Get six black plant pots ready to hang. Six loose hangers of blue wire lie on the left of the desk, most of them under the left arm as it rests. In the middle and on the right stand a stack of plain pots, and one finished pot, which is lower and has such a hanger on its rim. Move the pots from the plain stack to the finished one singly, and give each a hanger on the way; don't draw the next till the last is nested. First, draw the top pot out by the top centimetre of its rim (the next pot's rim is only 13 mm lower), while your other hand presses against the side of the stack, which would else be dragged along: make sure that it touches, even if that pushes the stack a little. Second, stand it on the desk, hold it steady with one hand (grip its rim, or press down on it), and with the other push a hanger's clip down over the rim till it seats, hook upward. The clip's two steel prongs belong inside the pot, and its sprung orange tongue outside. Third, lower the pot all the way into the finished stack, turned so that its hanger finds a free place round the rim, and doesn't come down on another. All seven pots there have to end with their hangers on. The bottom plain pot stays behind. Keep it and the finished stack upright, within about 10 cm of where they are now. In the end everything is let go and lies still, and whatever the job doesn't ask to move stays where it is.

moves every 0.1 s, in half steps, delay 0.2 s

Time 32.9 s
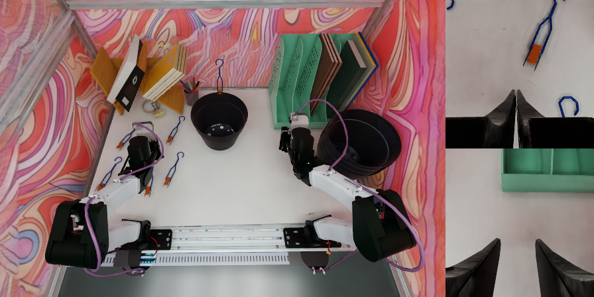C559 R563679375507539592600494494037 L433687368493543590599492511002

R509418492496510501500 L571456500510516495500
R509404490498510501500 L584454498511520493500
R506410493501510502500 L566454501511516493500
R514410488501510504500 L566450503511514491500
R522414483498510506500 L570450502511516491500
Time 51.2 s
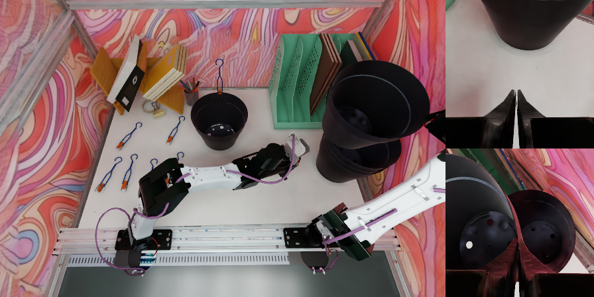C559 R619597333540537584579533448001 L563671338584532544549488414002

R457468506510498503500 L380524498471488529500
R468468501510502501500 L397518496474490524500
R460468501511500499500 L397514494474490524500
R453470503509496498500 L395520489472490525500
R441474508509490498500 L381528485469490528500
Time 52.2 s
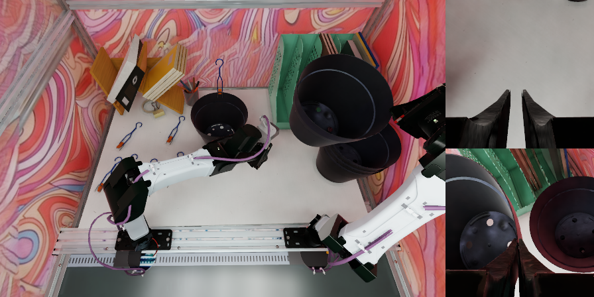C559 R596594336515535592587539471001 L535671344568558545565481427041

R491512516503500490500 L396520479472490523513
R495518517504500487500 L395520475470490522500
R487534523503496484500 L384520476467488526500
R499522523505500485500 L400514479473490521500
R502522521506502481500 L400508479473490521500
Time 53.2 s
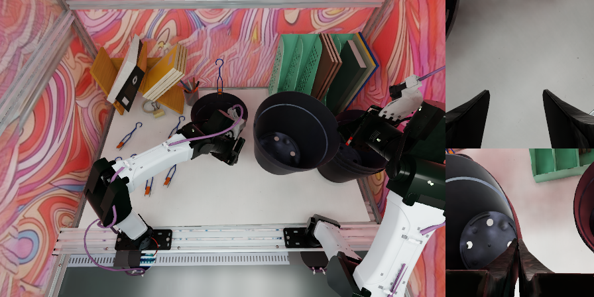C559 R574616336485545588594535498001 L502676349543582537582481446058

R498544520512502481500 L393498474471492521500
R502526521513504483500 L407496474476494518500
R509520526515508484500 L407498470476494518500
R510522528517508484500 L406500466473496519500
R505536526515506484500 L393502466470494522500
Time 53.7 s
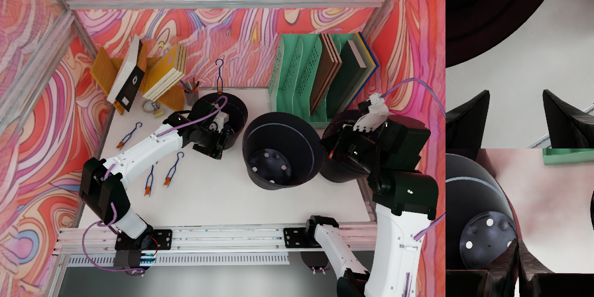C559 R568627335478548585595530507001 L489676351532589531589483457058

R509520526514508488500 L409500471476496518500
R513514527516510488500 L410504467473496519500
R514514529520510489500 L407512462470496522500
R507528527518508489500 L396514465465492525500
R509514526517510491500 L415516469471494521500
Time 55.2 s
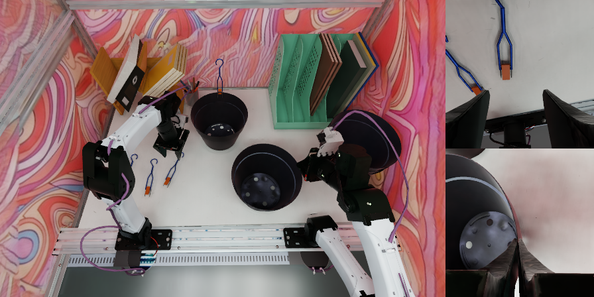C559 R560658332469553579595524521001 L448686354499600501598501479058

R522486530516516494500 L470530460476504512500
R522482532516516494500 L475528459478504510500
R522480532516516494500 L477530458479504508500
R522482530516516494500 L480532456479504506500
R522482530516518494500 L480534454479504506500
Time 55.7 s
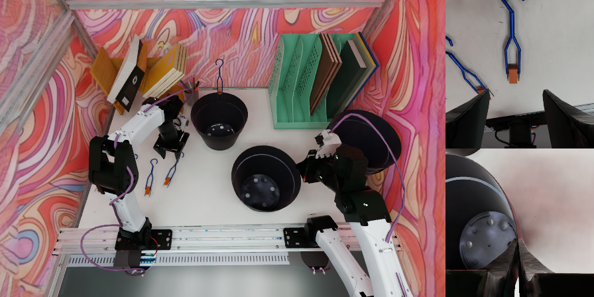C559 R560661332469554579595523521001 L447690354495600498597504478058

R522482530516518494500 L480536454479504506500
R522482530516518496500 L482534457479504506500
R524480530516518496500 L482530457481504507500
R524478530516518496500 L482524457481504507500
R522476530516518496500 L480518454481504507500
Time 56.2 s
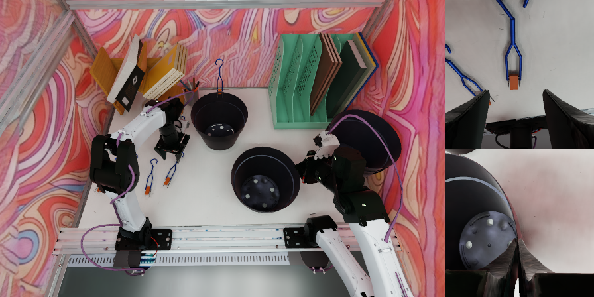C559 R560662332469554578595523522001 L446694354495600497597504478058

R522474530516518496500 L481514453479504506500
R522474530516518496500 L481514453479504506500
R524474530516518496500 L481514451479504506500
R524474530516518496500 L481514451479504506500
R522474530516518496500 L481514451479504506500
R522474530516518496500 L481514451479504506500
R522474530516518496500 L481514451479504506500
R522474530516518496500 L483510457482504505500
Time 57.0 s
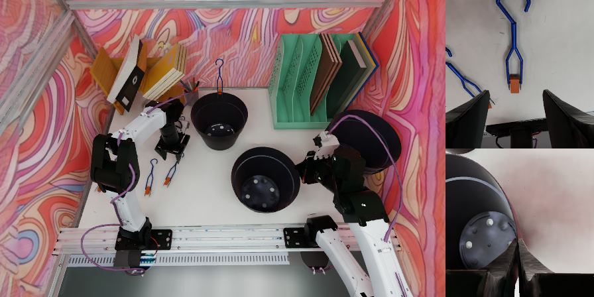C559 R560662332469554578595523522001 L446695354494600497597505477058

R522474530516518496500 L488504471486502504500
R522474530516518496500 L493498481491500502500
R522474530516518496500 L493498488493500502500
R522474530516518496500 L495498488
R521476527515516498500 L495498488
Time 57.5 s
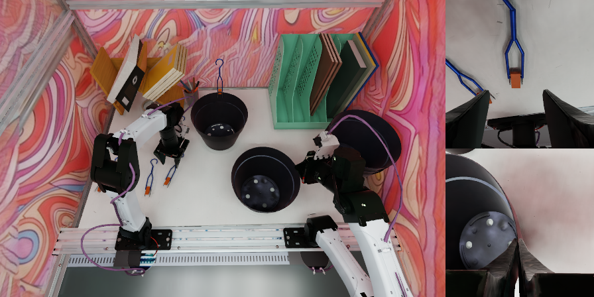C559 R560662333470554579595522522001 L445696350493599492597505476058

R518480522513514500500 L495500490
R514486515508510500500 L495500490
R512492510504508499500 L495500490
R512496508502508499500 L495500490
R512498508502508499500 L495498490
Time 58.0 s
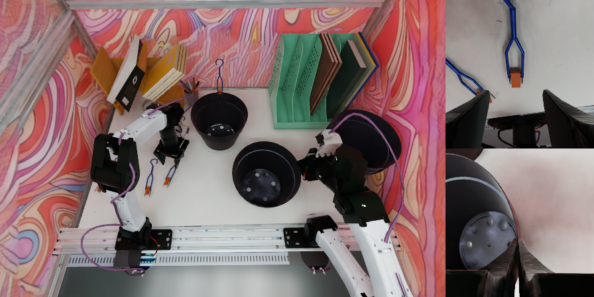C559 R561660335472549583596520520001 L445697350493599491597505475058

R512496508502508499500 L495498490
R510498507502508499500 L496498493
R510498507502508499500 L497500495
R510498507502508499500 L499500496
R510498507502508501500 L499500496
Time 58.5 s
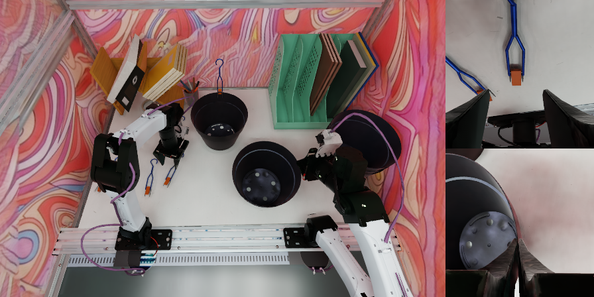C559 R561659335473549583596520520001 L444696349492599490597505475058

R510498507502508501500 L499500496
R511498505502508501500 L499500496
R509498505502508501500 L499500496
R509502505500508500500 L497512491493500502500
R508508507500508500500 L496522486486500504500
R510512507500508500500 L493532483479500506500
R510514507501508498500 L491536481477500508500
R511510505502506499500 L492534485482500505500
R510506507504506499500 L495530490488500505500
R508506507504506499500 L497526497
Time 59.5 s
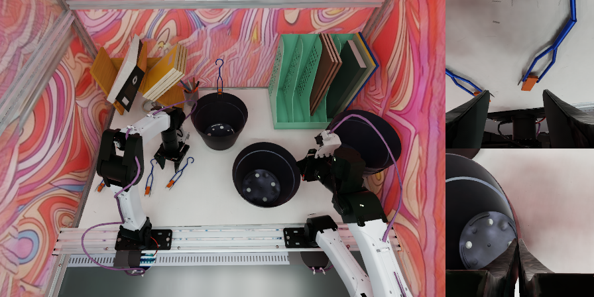C559 R561662335473550582596520519001 L443703346489597478597506475058

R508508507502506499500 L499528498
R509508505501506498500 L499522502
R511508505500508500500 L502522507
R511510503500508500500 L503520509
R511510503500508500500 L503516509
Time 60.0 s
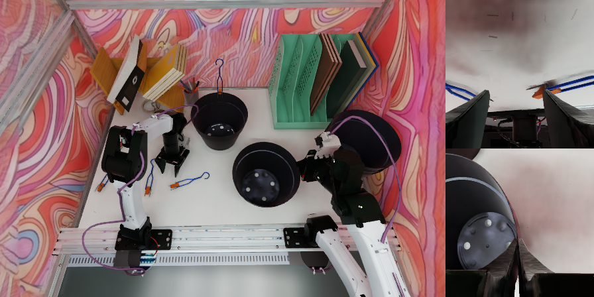C559 R561663335473548583596520519001 L443707345487596474596506474058

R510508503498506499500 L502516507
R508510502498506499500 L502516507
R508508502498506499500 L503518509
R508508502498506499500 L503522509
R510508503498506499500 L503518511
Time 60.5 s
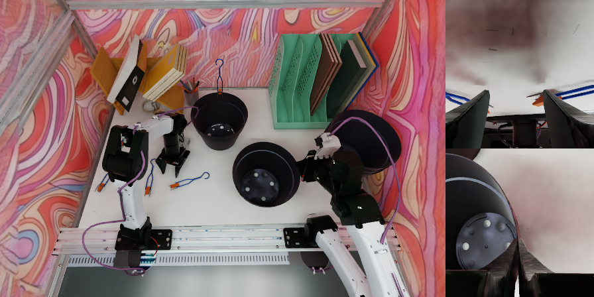C559 R561663336473547584596520519001 L443710345487596474596506474058

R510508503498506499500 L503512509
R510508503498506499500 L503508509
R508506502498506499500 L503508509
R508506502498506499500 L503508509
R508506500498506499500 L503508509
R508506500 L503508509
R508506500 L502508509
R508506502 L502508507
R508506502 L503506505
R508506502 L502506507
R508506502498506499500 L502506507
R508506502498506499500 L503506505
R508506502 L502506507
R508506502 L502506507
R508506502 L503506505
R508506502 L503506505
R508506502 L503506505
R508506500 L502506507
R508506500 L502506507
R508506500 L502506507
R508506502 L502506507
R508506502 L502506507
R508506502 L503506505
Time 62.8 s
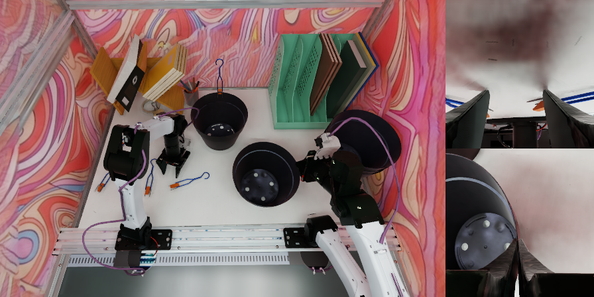C559 R561663336474547584596520519001 L443711345487596474596506474058

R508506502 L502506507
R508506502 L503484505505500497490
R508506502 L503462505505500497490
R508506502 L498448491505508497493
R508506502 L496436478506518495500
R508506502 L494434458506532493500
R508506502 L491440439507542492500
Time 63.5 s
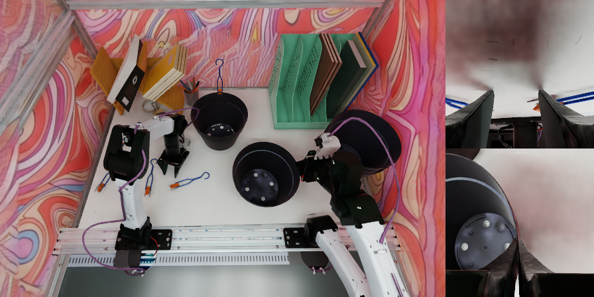C559 R561663336474547584596520519001 L442710345487596475596506473048

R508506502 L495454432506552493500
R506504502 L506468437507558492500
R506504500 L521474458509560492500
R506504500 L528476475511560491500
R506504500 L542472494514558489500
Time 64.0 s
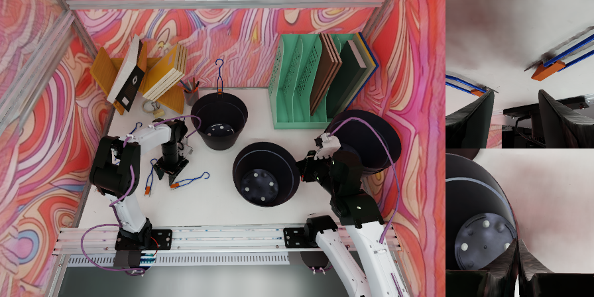C559 R561663336474547584596520519001 L442704332484597479585503448048

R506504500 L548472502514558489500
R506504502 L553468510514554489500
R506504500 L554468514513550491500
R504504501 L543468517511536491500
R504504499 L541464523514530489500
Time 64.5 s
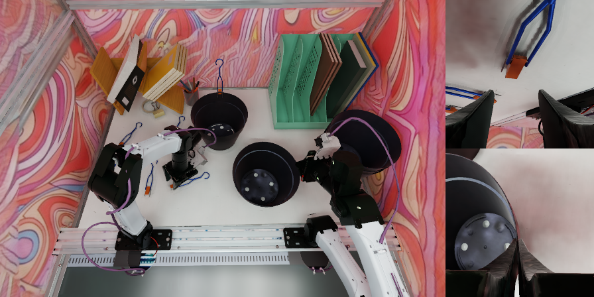C559 R561663336474547584596520519001 L450703330482598488562502422048

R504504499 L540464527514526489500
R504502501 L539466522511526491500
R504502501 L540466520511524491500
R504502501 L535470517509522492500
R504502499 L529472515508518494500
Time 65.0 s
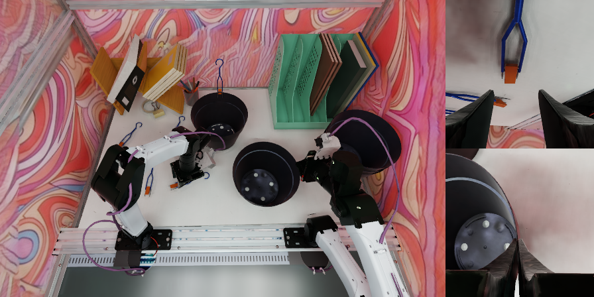C559 R562664336474548584596521518001 L456701332484599494549503413048

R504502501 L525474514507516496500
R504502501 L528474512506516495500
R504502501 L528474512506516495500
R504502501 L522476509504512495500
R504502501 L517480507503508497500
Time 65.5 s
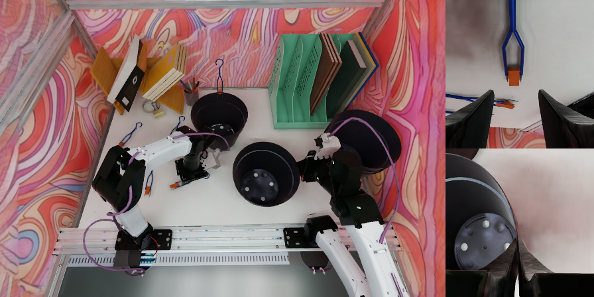C559 R562664336474548584596521518001 L459699333485599498542505409048

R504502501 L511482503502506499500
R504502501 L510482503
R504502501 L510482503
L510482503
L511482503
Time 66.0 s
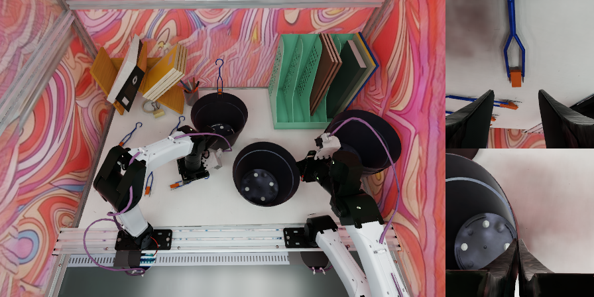C559 R562664336474548584596521518001 L460699334485599499540505408048

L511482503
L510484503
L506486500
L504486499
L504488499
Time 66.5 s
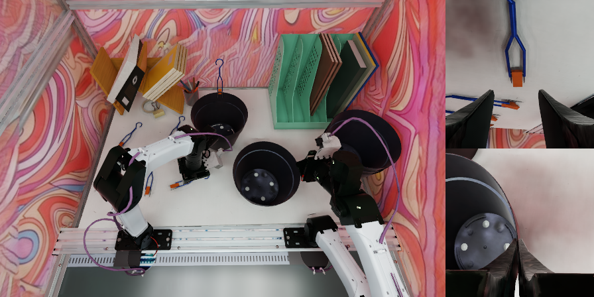C559 R562664336475548584596521517001 L461698334486599500539505408048

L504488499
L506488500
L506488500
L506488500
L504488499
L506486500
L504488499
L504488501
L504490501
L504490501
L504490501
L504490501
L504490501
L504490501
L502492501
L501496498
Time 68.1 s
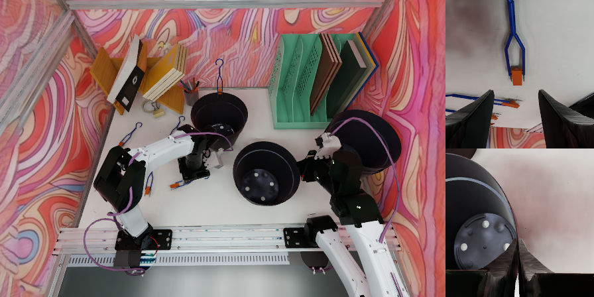C559 R562664336475548584596521517001 L461697334486599500538505408048

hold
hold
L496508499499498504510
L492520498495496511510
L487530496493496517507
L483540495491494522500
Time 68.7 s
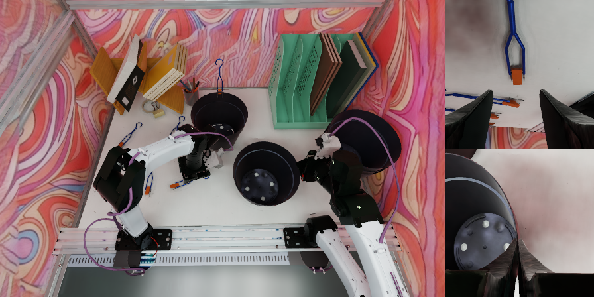C559 R562664336475548584596521517001 L461697334485599500538506408058

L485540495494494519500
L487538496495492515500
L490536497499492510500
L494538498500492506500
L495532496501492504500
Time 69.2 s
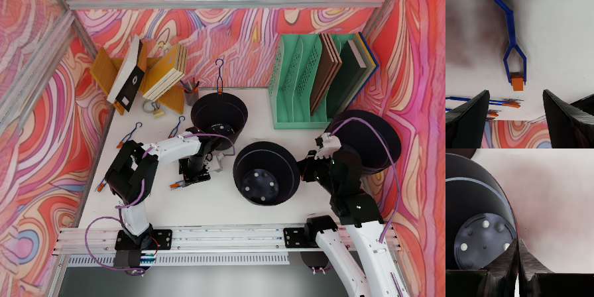C559 R562664336475548584596521517001 L459703334475597495537504407058

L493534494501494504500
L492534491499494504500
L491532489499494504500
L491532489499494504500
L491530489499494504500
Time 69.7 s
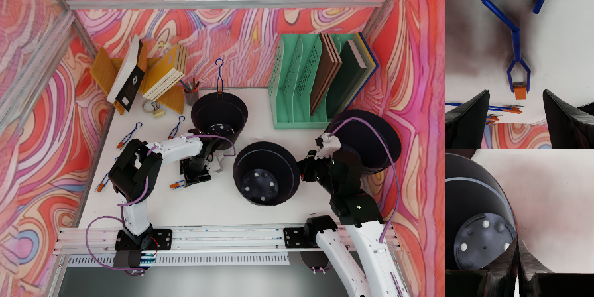C559 R562664336475548584596521517001 L460707335475597496538505407058

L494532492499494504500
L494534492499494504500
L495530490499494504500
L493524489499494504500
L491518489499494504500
